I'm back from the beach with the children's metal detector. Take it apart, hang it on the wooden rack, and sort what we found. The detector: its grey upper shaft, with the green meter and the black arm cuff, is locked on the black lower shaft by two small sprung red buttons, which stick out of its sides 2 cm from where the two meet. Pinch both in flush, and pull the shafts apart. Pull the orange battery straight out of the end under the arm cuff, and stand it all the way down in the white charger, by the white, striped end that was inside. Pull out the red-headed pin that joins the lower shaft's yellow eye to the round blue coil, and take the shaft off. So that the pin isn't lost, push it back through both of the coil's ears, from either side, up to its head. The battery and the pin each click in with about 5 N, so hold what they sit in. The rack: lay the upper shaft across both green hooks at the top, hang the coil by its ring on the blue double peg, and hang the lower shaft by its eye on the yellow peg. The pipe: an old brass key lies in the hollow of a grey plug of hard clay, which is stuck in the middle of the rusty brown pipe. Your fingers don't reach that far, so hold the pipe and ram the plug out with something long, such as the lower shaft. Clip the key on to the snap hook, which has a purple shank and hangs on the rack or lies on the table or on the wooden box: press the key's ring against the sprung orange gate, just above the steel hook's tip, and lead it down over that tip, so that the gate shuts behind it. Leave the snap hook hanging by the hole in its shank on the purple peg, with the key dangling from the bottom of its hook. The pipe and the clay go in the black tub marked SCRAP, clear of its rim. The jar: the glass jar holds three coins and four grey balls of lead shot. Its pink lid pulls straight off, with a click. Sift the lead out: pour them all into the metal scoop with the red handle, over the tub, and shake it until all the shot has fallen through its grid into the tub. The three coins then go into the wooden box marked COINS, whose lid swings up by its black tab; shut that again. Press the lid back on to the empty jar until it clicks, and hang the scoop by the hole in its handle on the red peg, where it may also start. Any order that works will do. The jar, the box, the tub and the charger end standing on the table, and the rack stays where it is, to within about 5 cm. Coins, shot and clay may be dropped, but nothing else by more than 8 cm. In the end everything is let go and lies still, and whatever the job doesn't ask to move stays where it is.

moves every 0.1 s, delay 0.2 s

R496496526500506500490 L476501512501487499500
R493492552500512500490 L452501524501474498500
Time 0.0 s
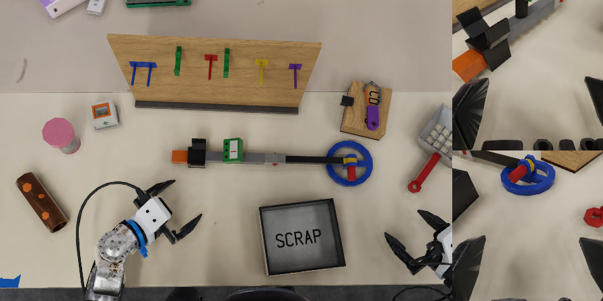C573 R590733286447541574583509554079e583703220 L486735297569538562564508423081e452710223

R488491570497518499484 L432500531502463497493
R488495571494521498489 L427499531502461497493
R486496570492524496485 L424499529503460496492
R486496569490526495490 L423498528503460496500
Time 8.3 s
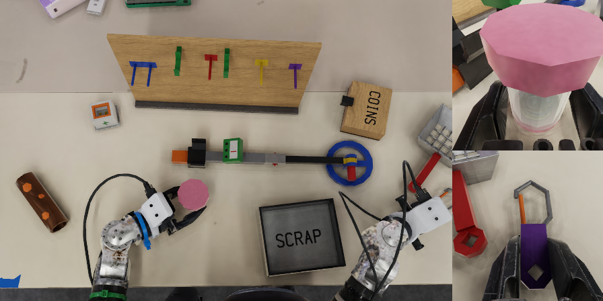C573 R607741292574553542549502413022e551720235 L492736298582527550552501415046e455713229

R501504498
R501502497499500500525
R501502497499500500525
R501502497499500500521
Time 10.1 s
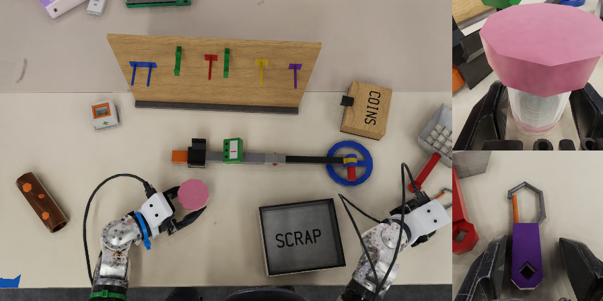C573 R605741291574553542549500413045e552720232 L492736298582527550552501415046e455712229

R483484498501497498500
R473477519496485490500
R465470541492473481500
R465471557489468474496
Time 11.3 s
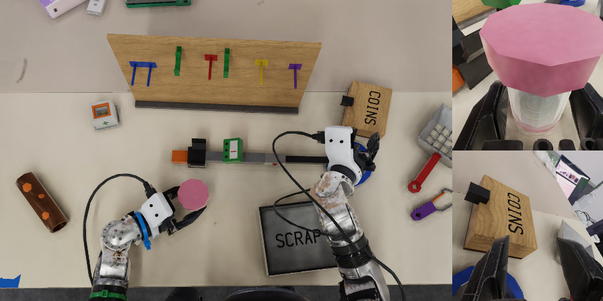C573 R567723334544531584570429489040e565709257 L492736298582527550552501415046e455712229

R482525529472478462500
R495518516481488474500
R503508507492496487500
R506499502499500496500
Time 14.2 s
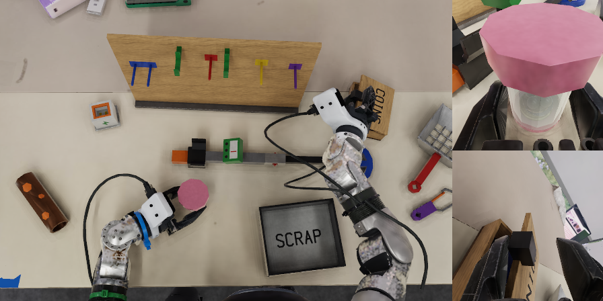C573 R575719349534529590567426499040e571699266 L492736298582527550552501415046e455712229

R542478490520512532500
R540486491517512529500
R537491491515511527500
R531498493512509523500
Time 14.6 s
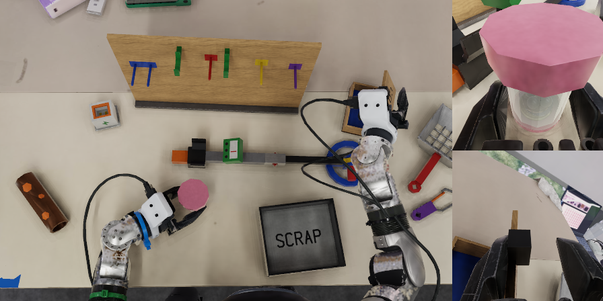C573 R588712346538521590586456474040e576701260 L492736298582527550552501415046e455712229

R526504493509507521500
R515504496505504514500
R507503497502501507500
R499502499499500500500
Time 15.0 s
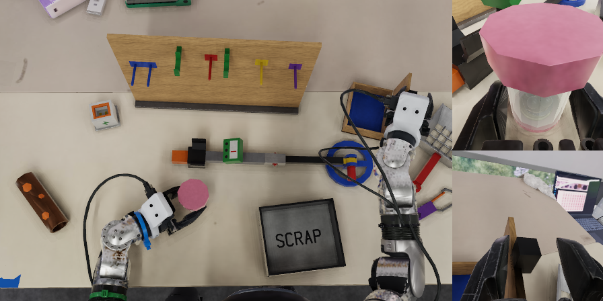C573 R597711344542520589590480462040e576703258 L492736298582527550552501415046e455712229

R495502500498499496500
R495502500498499496500
R495501500499499497500
R496500500
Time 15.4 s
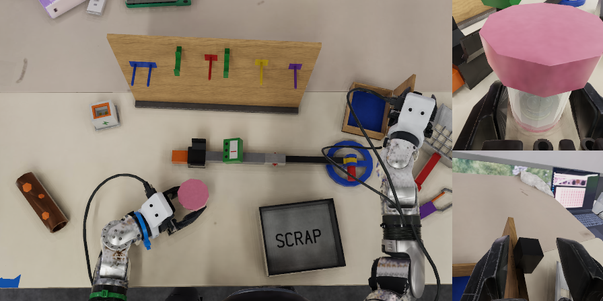C573 R597712344543520588590478461040e576703257 L492736298582527550552501415046e455712229

R496500500
R496500500
R496500500
R498501500
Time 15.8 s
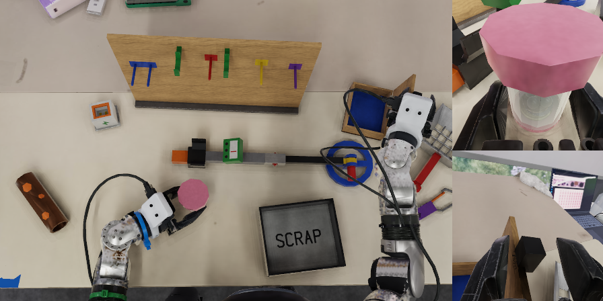C573 R597712344543519588589477461040e576703257 L492736298582527550552501415046e455712229

hold
hold
hold
R499498495
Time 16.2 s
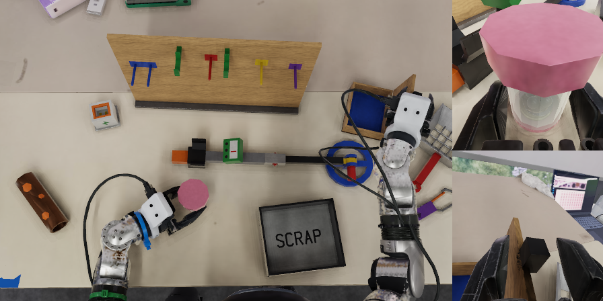C573 R596712344543520588590477462040e576703257 L492736298582527550552501415046e455712229

R496496490
R494492487
R495490486
R487490487500495500500
R479492488499490499500
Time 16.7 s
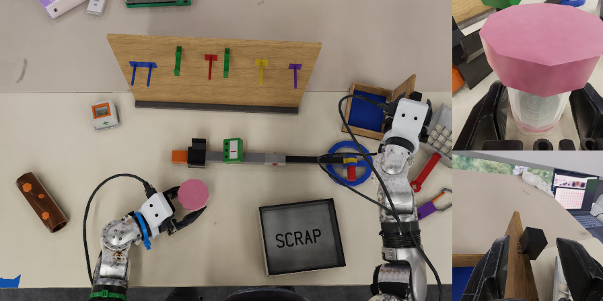C573 R594710339542520589590476463040e578704253 L492736298582527550552501415046e455712229

R473492490498486499500
R471493490498485499500
R452499492494474498507
R433506493491462497507
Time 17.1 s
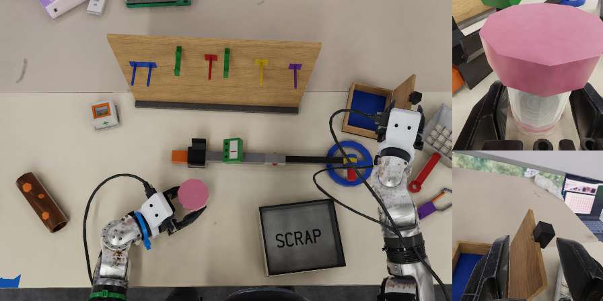C573 R587708336530521593594474476040e581703249 L492736298582527550552501415046e455712229

R420511491488455497512
R417514486487454498509
R418512481487455498512
R420511477487455498508
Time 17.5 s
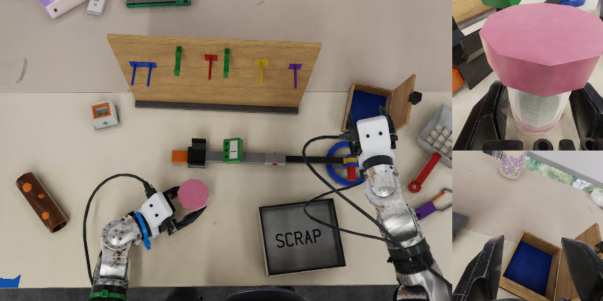C573 R559711332478535591590471532055e584699249 L492736298582527550552501415046e455712229

R422510472487456498512
R424510468487457498508
R427510463487458498512
R430510461488458497508
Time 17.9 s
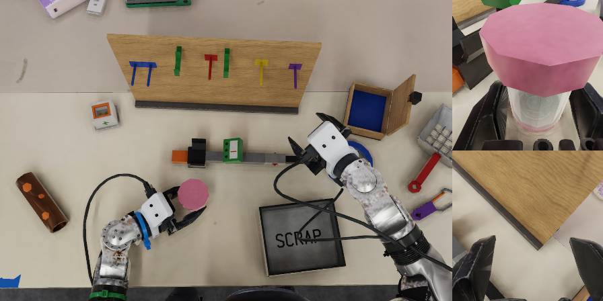C573 R530713322436547561558478578069e583695256 L492736298582527550552501415046e455712229

R433511458487459495507
R436512457487460494500
R439517453486462492500
R443522452485464490500
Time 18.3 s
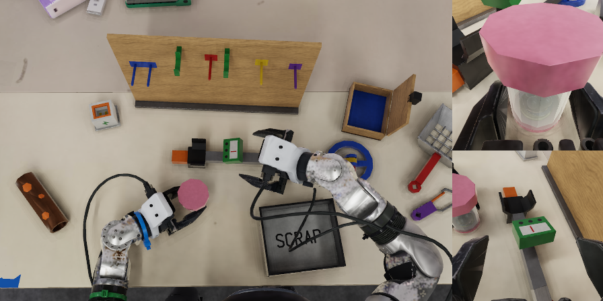C573 R508714309419554521516487598077e576694266 L492736298582527550552501415046e455712229

R466516469490477493500
R488510489495491496500
R501503502
R499499503
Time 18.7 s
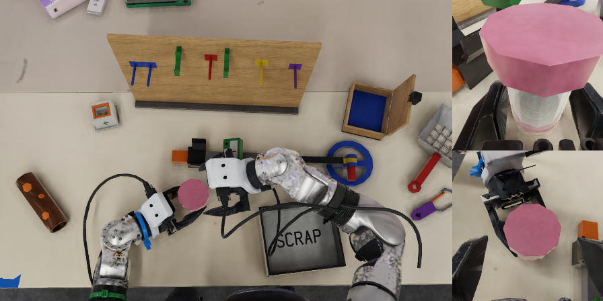C573 R494720296422562487484500599077e565693274 L492736298582527550552501415046e455712229

R499498503
R499498503
R499498503
R499498502
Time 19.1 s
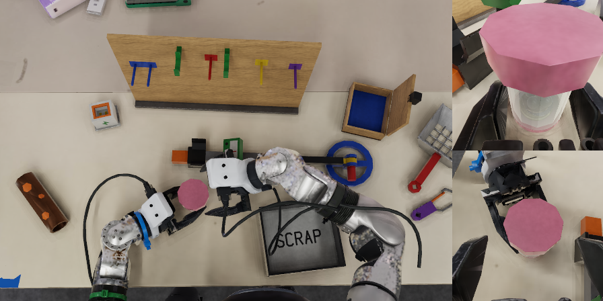C573 R494720296422562487484500599077e565693274 L492736298582527550552501415046e455712229

R499498501
hold
hold
hold
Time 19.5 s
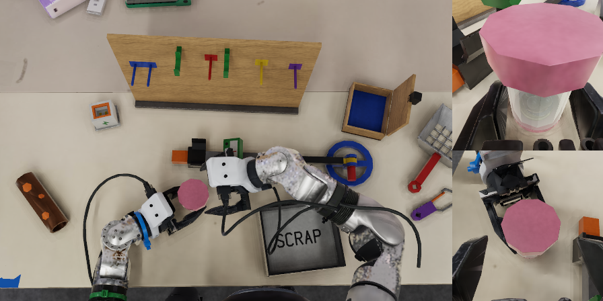C573 R494720297422561488484500599077e565693274 L492736298582527550552501415046e455712229

hold
R494504499
R488509498
R485514498
R486517498
R490515498
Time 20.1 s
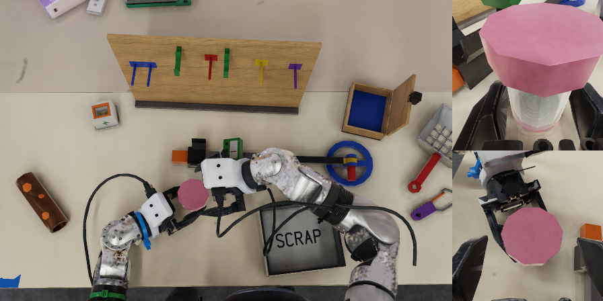C573 R490721296421561487483499599077e563694274 L492736298582527550552501415046e455712229

R493512498
R498508499
R499505499
R501504499499500499460
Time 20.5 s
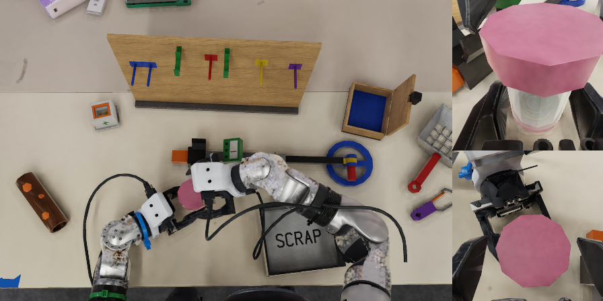C573 R487724295422561488484499599077e560696274 L492736298582527550552501415046e455712229

R501504499499500499460
R501504499499500499460
R501504500500500499460
R501503500500500499460
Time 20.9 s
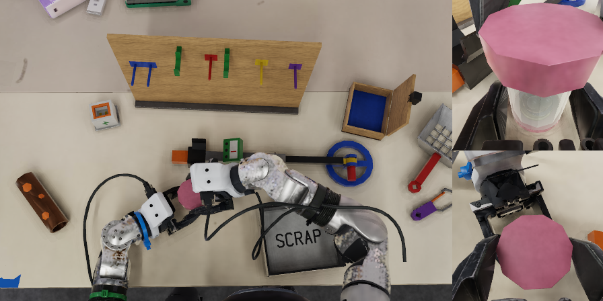C573 R487725295422561488484499599060e560696274 L492736298582527550552501415046e455712229

R501503499500501499460
R501503499
R501503499
R501503500
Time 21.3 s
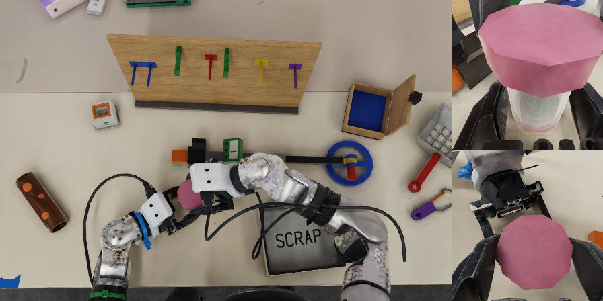C573 R487725295422561488484499599060e560696274 L492736298582527550552501415046e455712229

R501503500
R501503500
R501503499
R501503499
R501503500
R501503500
R501503500
R501503499
R501503500
R501503500
R501500499 L499502499499500501490
R501497499 L499504498
R501494499 L499504498
R501491499 L499503499
R504480496499499501490 L499503500
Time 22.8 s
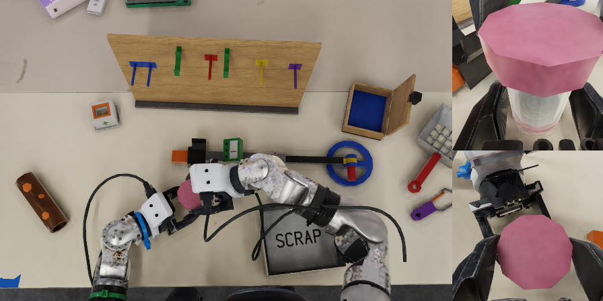C573 R487725295423562489485499599060e560695274 L492736298582527550552502415046e455713229

R507469493500498503490 L499503500
R519477478501496505490 L498501502
R529494463500494506490 L497498504500497500490
R521519452499495504490 L497499504
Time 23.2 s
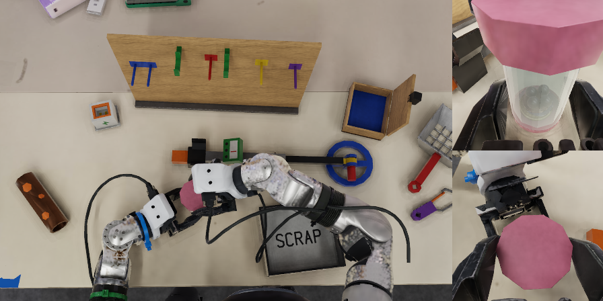C573 R491720293423562489485499599060e564695272 L493736297583527548549502413046e455713229

R508532452498496501490 L497499504
R495547462498499497490 L497499504
R491560467496502493490 L497500504
R498559474492502489490 L497500503
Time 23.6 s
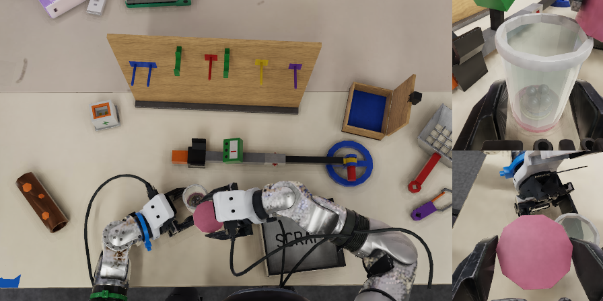C573 R492725280417554489481492598060e571701264 L492737297583527549550501414046e455712229

R506542492496504492490 L498499503
R500500500500500500490 L500500500500500500490
R500500500500500500490
R500490500
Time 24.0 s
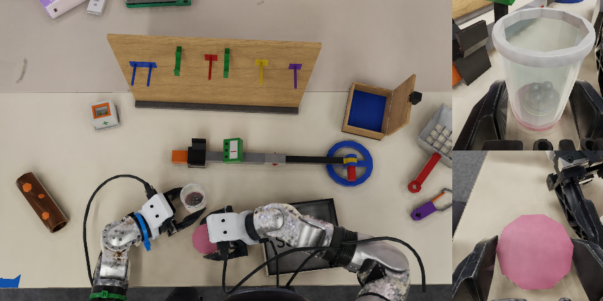C573 R493738276422561487484500599060e570704262 L492737297582529550552501414046e455712229

R498495497
R498495498
R500496493499499502516
R503497489499499501516
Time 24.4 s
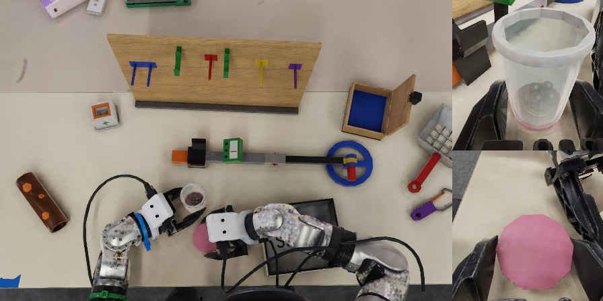C573 R494737276422562488484500599060e570704261 L492737297582529550552501414046e455712229

R505497485499499500514
R505497485
R502501488
R500505492
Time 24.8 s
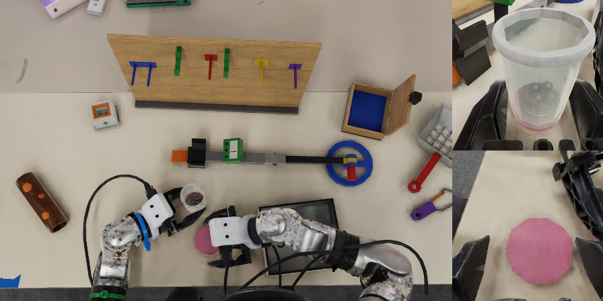C573 R496737273423562488485500599074e571705260 L492737297582529550552501414046e455712229

R499507495
R500509496
R501507495
R500502496
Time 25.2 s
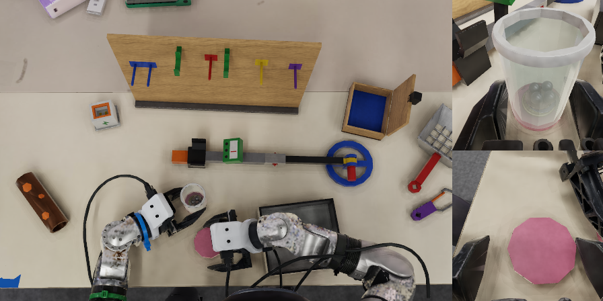C573 R496740272423562487485501599074e572705259 L492737297582529550552501414046e455712229

R498498497
R499498497
R499498497
R499497496
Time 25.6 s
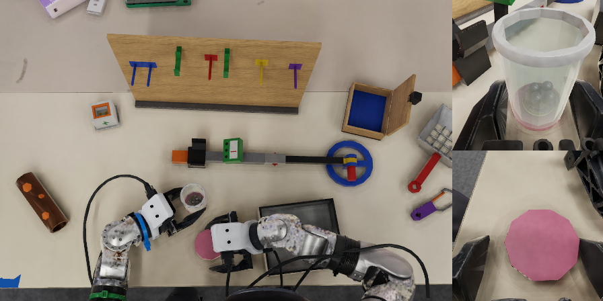C573 R496740272423562487484501599074e572705258 L492737297582529550552501414046e455712229

R499498497
R499498498
hold
hold
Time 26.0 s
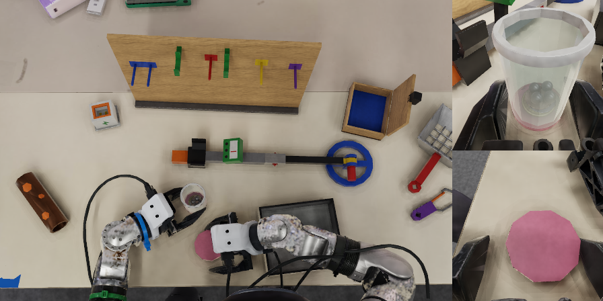C573 R496740272422562486484501599074e574704258 L492737297582529550552501414046e455712229

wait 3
R515488504
R529476507500502500500
R539467524500513501493
R537463537500523503493
R543469548499534502490
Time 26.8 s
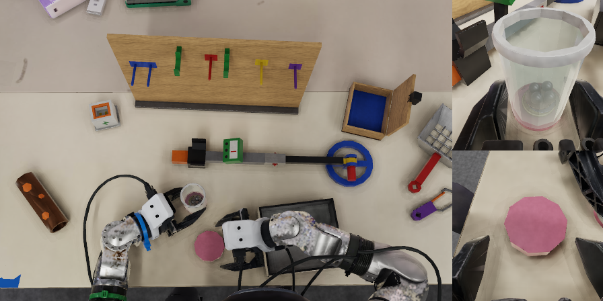C573 R506733276422562493492501600070e580700255 L492737297582529550552501414046e455712229

R549475552499539500493
R556484549497542499490
R561488548497543498493
R566493543497544498491
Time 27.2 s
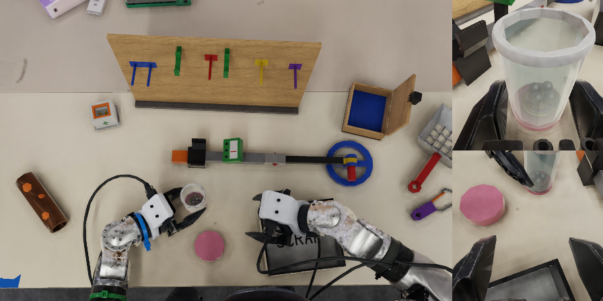C573 R523727292427563526536503593058e587696249 L492737297582529550552501414046e455712229

R570496541497544497494
R574498536498544497491
R576498533498545497493
R578499528499545498490
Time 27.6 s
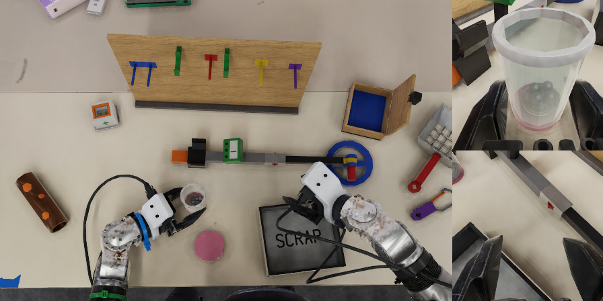C573 R546726305451567556577504563048e589695242 L492737297582529550552501414046e455712229

R579499524499545499493
R581501518498546498492
R582503513498547499494
R582507506496549499500
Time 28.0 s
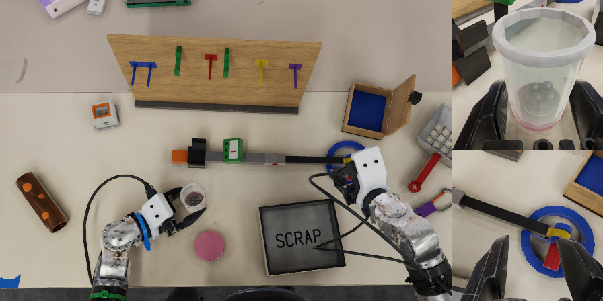C573 R571727313487568572599503515037e588698240 L492737297582529550552501414046e455712229

R582509502496551499500
R578514494494552501500
R575518487492552502500
R549513488494535502500
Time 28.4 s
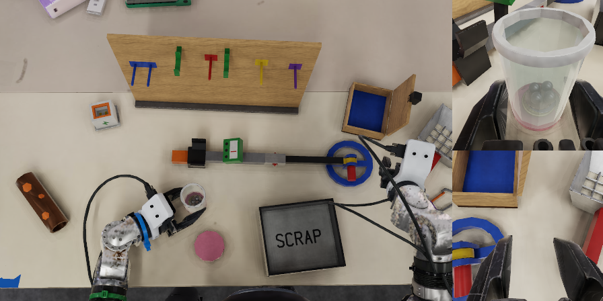C573 R597730314529572564590502457035e584703243 L492737297582529550552501414046e455712229

R525507492497517501500
R509502495499505499500
R504500498
R503500499
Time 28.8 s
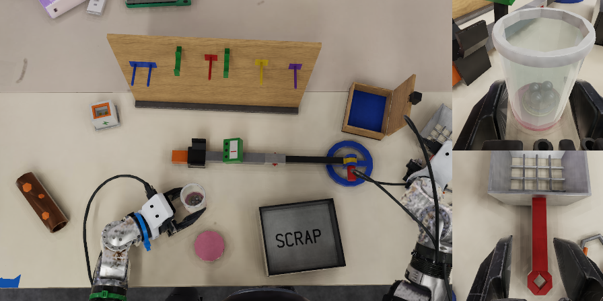C573 R605733312540574554579502439035e581704246 L492737297582529550552501414046e455712229

R503499499
R502499499
hold
hold
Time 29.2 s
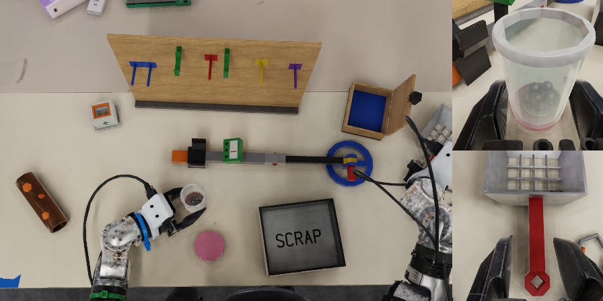C573 R605733312541574553578501438035e581704246 L492737297582529550552501414046e455712229

hold
hold
R505506503498499501500
R509512506497499501500
R512518510497499501500
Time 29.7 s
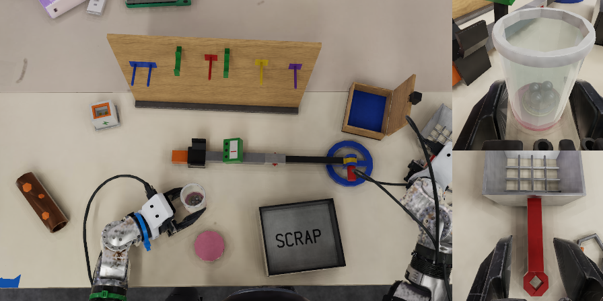C573 R606733312541574553578501438035e582704247 L492737297582529550552501414046e455712229

R511522512
R509517510
R506513506
R503506503
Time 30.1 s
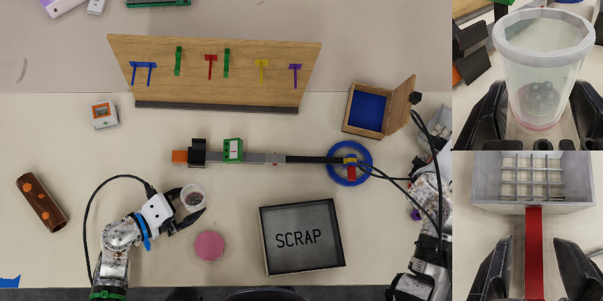C573 R610740315539576551579501438035e582702250 L492737297582529550552501414046e455712229

R502502502
R500500502500500499465
R500499502500500499465
R499499502501500499479
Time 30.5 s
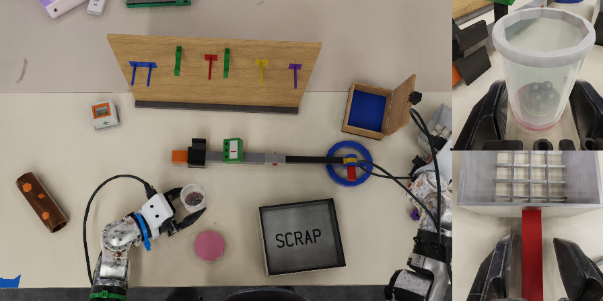C573 R611741316540577551579500438021e582701251 L492737297582529550552501414046e455712229

R499499502501500500486
R499499502501500500486
R499499501500499500486
hold
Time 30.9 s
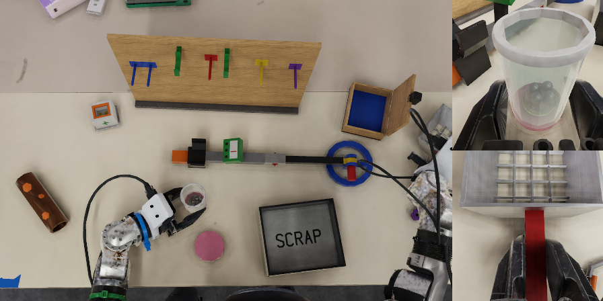C573 R611741316540576551579500438015e582701250 L492737297582529550552501414046e455712229

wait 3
R498485495502494500490
R496470489504488500490
R487472473507473502490
R476482462510460503490
R467488454508454503490 L508484501504506501490
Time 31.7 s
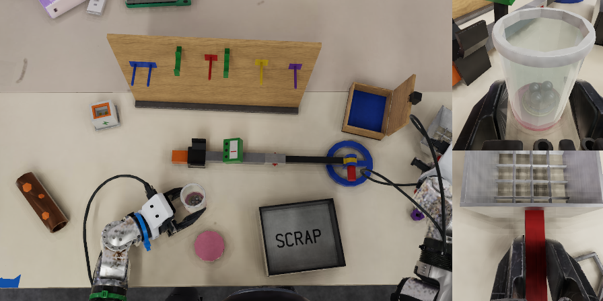C573 R609736307528576559590501456015e587698238 L492737297582529550552501414046e454712229

R462482461509454504490 L516469501507512502490
R463475468508456502490 L536464502516526504490
R463475470506457500490 L553463506525536504490
R462474471505457498490 L560470505529542506490
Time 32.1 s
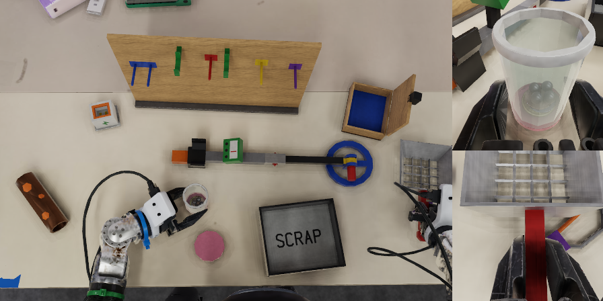C573 R597735290489575566599507509015e591689219 L498731297588530536535509407046e454711237

R463475470504457497490 L559477502529543508490
R462478470502457496490 L558479505529541511490
R462480471501457496490 L557480508528539514490
R456488477501458495490 L555482508527536517490
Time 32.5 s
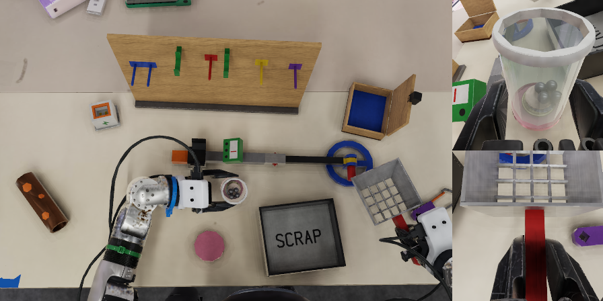C573 R584729279461574555585506552015e592681213 L516724300594534503490537407046e460708254

R452495483502459495490 L553484508526535519490
R444504492502461496490 L553494494523535520490
R439511496502463497490 L554502481521536520490
R459510497501478499490 L534504482514524513490
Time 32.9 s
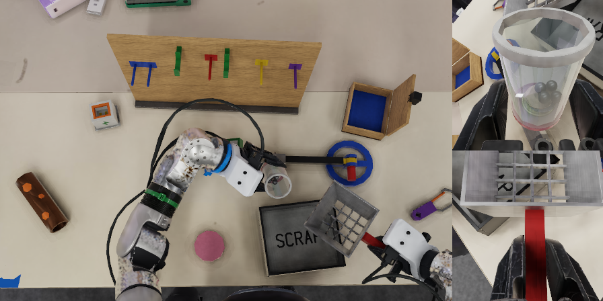C573 R567726274443576530547500588015e593677215 L534719303579557479445552434046e473699272

R480507495499492501490 L517500490508513505490
R489499496500497504490 L515489494504506495490
R491496497501497504490 L515486496503505493490
R492494498502497504490 L516484497504504493490
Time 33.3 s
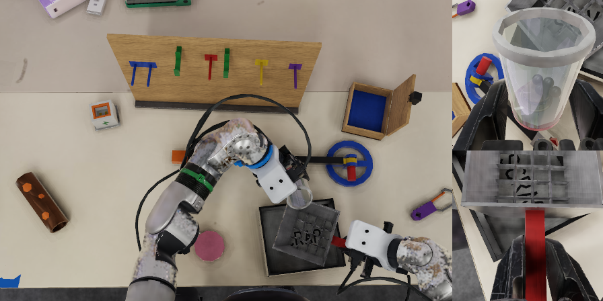C573 R559730274443580520532499595015e595676222 L539725300563572470426544450046e483692277

R492494499502497504490 L516482497504504493490
R492494499502497504490 L516483498503503492490
R492495499501497504490 L515484498503503492490
R492495499501497504490 L515485498503503493490
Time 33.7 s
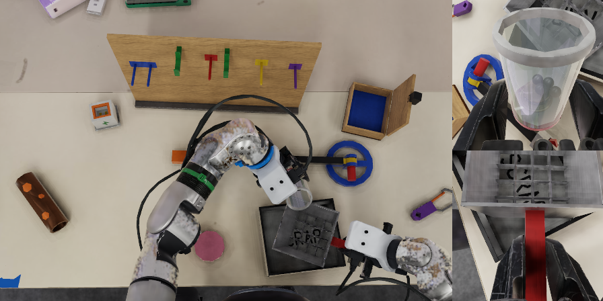C573 R559730274443580520532499595015e595676222 L539724299562572470425544451046e483691277

R493495499501497504490 L515485497502502493490
R493495499501497504490 L515485497502502493490
R493494499501497504490 L515484497502503492490
R493495499502497504490 L515485497503503492490
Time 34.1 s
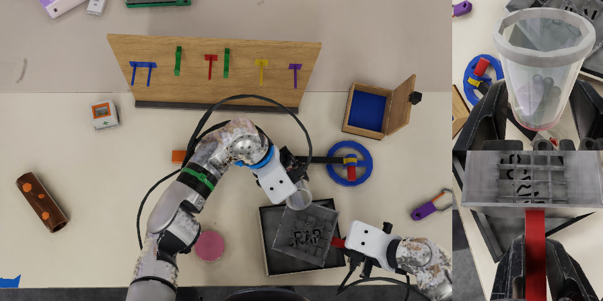C573 R559730274443579520532499595015e595676222 L539724299562572470425544451046e483691277

R500500500500500500490 L500500500500500500490
hold
hold
R504502501 L501496500
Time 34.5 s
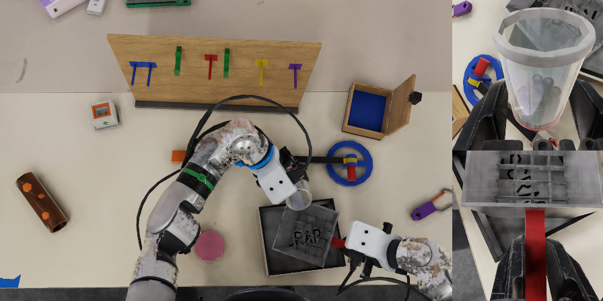C573 R557729273441578519529499596015e595676222 L539725299563572470425544450046e483692277

R506503501499503499490 L502495500
R505502501499503499490 L502495500
R504502501 L502495500
R502501501 L502496500
